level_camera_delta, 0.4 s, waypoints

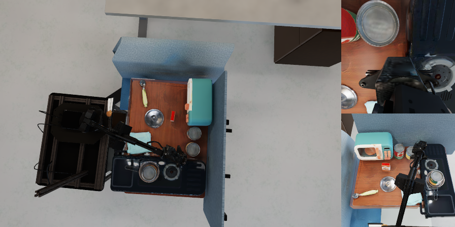R 39 1104 -100, 0 100 1, -6 1 -100, 0. Camera 1152, 0 100 10, 100 0 0

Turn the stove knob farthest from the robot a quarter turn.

R502506498500500499500
